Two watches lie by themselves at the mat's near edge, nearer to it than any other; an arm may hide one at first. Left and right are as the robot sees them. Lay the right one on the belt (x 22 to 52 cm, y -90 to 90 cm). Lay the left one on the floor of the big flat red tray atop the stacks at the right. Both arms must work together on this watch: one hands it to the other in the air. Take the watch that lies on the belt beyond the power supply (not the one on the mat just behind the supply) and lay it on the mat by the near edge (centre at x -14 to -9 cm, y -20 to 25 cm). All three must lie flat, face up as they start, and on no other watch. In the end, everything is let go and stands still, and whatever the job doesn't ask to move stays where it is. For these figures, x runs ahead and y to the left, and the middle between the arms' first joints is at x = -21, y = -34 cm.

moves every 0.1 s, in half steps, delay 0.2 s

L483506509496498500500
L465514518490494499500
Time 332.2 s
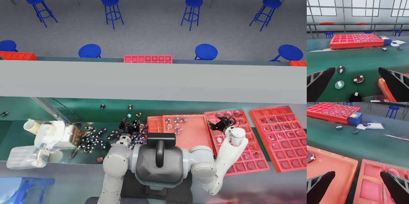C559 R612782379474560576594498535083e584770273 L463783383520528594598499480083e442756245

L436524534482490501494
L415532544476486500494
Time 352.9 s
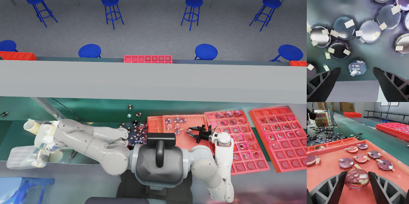C559 R568797361418539541544498590040e596760261 L449813324499599486600500496062e395695323

R508522501500500502519e526484508
R504508502500500502519e532476502
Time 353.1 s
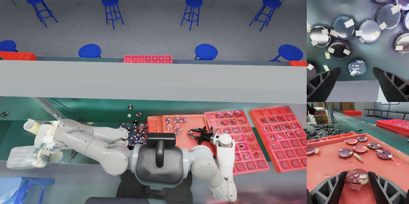C559 R571802361418540541544499590040e598758262 L449813324499599486600500496062e395695323

R502504496498500500513
R500504496
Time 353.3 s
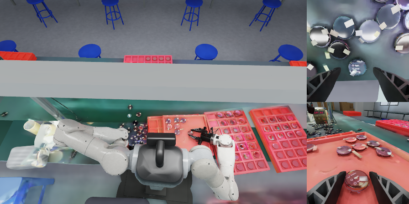C559 R571803361418539541544499590050e600757263 L449813324499599486600500496062e395695324

hold
hold
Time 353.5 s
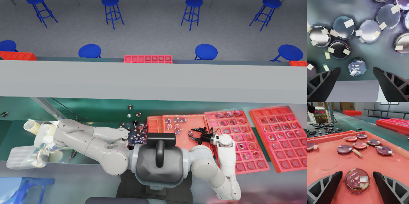C559 R571804360418539541544500590057e602756263 L449813324499599486600500495062e395695324

hold
R512478497 L499518486
R525458490 L496538472
R544438479 L496546474
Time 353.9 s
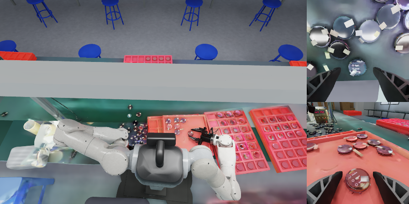C559 R572803360417539541544500590057e602755262 L449814324499599486600500495062e395696324

R554426472e544438475 L497546488
R546442479e545436481 L496528498500498500462
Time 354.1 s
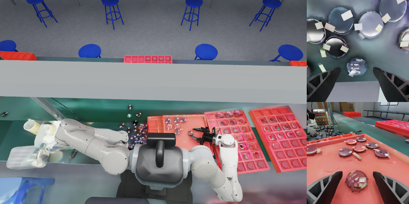C559 R575798359417538541545500590057e604753261 L449818321499599486600500495062e396698326

R531466482 L496510500500498500462
R515484489 L498502502500500500476
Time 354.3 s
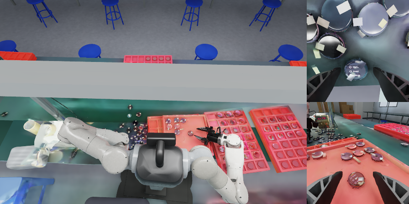C559 R580791357417538541545500589057e607748258 L449822320499599486600500495055e397700328

R504494496e508488499 L498502502500500500484e505494508
Re508492501 L498500502500500500484e505494508
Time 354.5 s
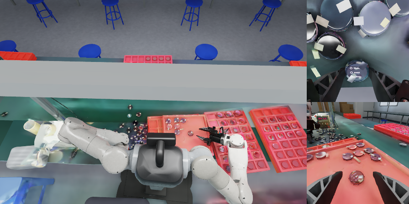C559 R583788355418539541545500589057e609744257 L449822320500599486600500496040e397701329

L496500502500498500484
hold
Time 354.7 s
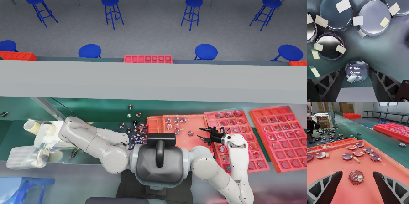C559 R583787355418539541545500589057e610743257 L449822320500599486600500495040e397700329

hold
hold
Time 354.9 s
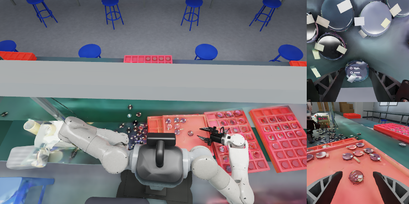C559 R583787355418539541545500589057e610743257 L448822320500599486600500496040e397700329

L498476506
L497450512
L497430546500516498490
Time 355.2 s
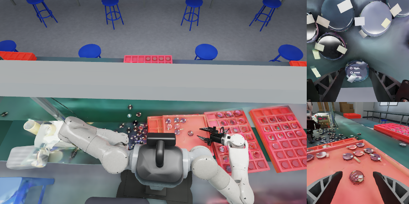C559 R583787355418539541545500589057e610743257 L448822320499599486600500496040e397699328

L489424579500530498490
L480454613504544500490
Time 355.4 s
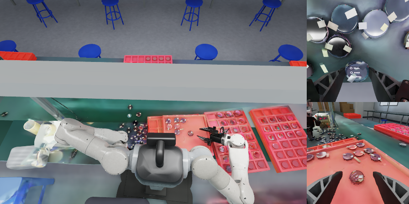C559 R583787355418539541545500590057e610743257 L447816322499599485600500494040e396695325

L473486624504552500490
L471500626502554500490e531492546
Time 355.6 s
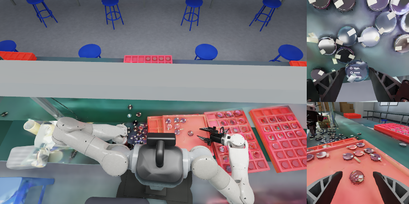C559 R583787355418539541544500590057e610743257 L446809331498599485598499480040e397689325

L469500626502554500490
L469502626500554502490
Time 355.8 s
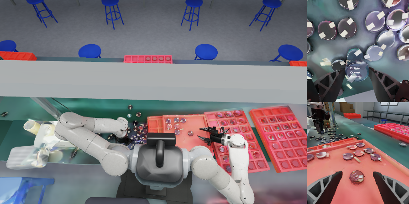C559 R583787355418539541544500590057e610743257 L443808344495599487592499460040e400686329

L469502626500552502490e550488558
L471500624500552500490e564478560
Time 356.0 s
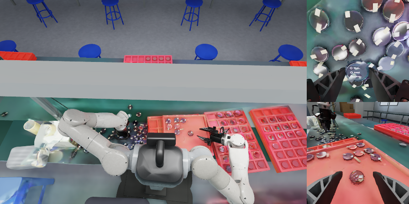C559 R583787355418539541544500590057e610743257 L440808357493599488581499441040e403686334

L467498626502554500490
L467500624502554502490
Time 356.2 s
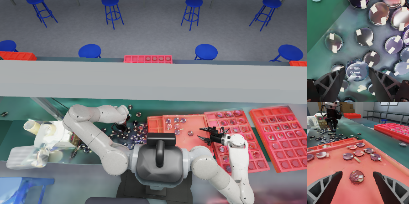C559 R583787355418539541544500590057e610743257 L438808370491599490567499426040e409685340

L467502624500552502490
L470512620500550502490
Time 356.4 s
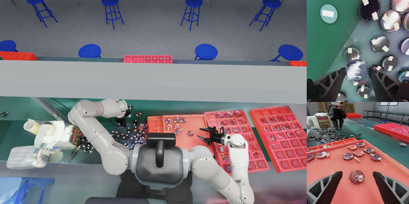C559 R583787355418539541544500590057e610743257 L435808383489599493550499414040e416683346

L468522614502546502490
L477546577500528502490
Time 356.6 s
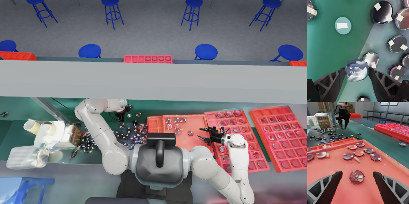C559 R583787355418539541544500590057e610743257 L433808393488599494536499407040e421684350

L481562551502514502490
L490560523500506500490
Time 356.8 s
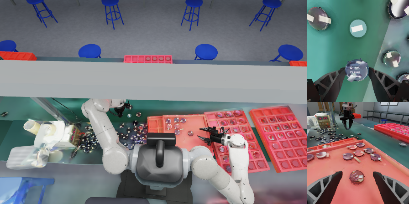C559 R583787355418539541544500590057e610743257 L430811407487599497518500402040e428689355

L495546514
L500524506500500500519
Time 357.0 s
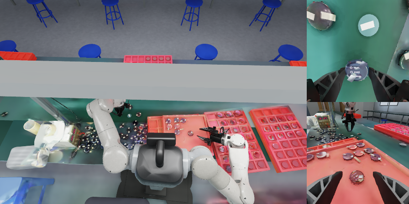C559 R583787355418539541544500590057e610743257 L429818411486599498514500401040e431696358

L500508500500500500519
L502500500500500500513
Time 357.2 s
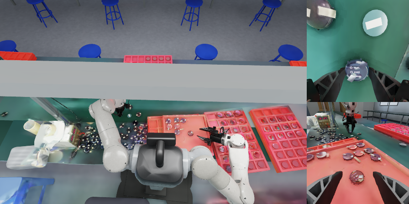C559 R583787355418539541544500590057e610743257 L428822412486599498513500401042e432700359

Le510498503
hold
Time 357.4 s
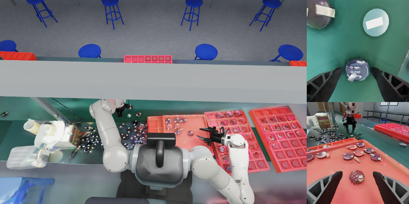C559 R583787355418539541544500590057e610743257 L428822412486599498513500401056e432700359

hold
hold
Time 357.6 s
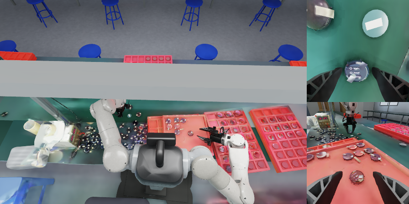C559 R583787355418539541544500590057e610743257 L428822412486599498514500401057e433700360

L500476498
L500452498
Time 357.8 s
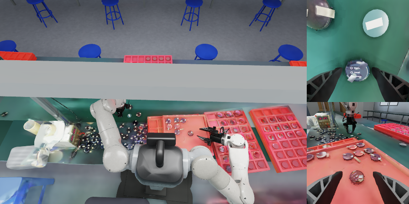C559 R583787355418539541544500590057e610743257 L428822412486599498513500401057e433700360

L498428476
L497418452
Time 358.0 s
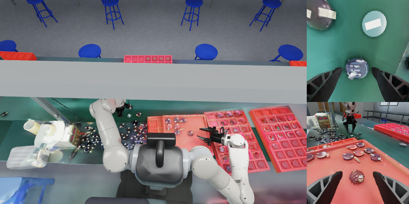C559 R583787355418539541544500590057e610743257 L428819412486599498513500401057e432697359

L501436452
L503460460
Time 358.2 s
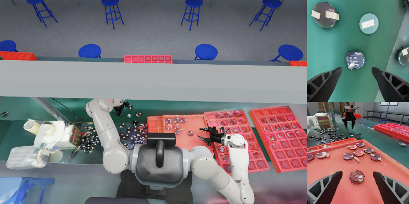C559 R583787355418539541544500590057e610743257 L428811409486599499514501401057e430690356

L500484476
L499496492
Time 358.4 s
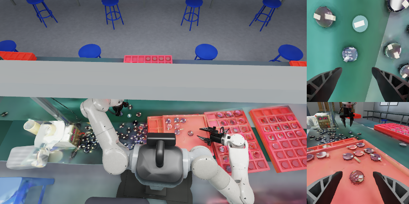C559 R583787355418539541544500590057e610743257 L428805405486599499513501401057e427683353

L498502496
L498502496
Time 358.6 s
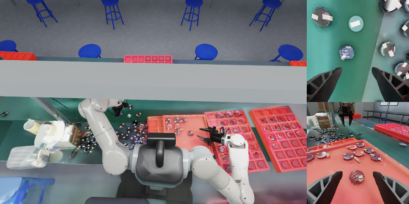C559 R583787355418539541544500590057e610743257 L428803404486599498513500401057e426681352

L498502496
hold
hold
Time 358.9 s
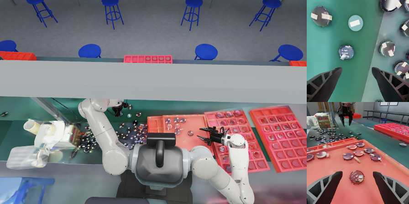C559 R583787355418539541544500590057e610743257 L428803404486599498513500401057e426681352

hold
hold
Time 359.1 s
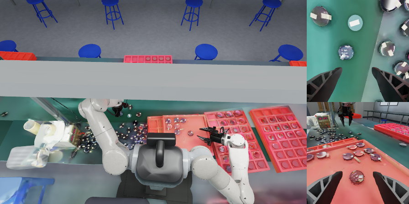C559 R583787355418539541544500590057e610743257 L428803403486599498513500401057e426681352

hold
hold
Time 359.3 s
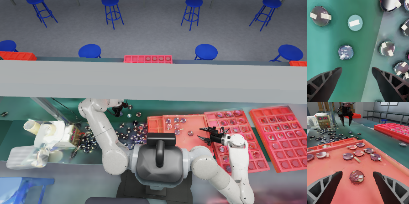C559 R583787355418539541544500590057e610743257 L428804403486599498514500401057e426681352

hold
hold
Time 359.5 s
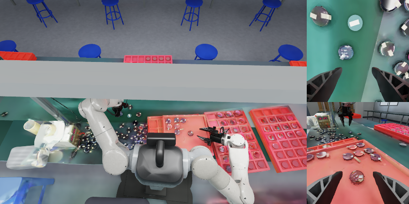C559 R583787355418539541544500590057e610743257 L428804403486599498514500401057e427681352

hold
hold
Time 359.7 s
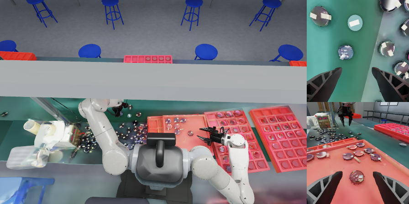C559 R583787355418539541544500590057e610743257 L428804403486599498514500401057e427681352

hold
hold
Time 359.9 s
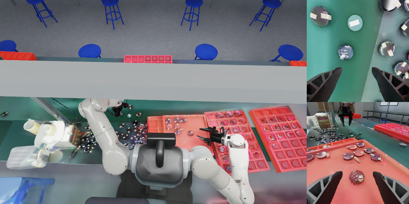C559 R583787355418539541544500590057e610743257 L428804403486599498514500401057e427681352

hold
hold
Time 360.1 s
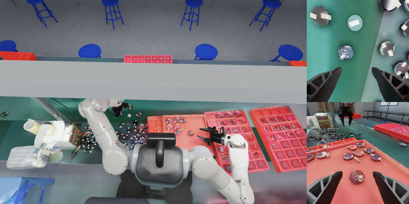C559 R583787355418539541544500590057e610743257 L428804403486599498513500401057e427681352

done
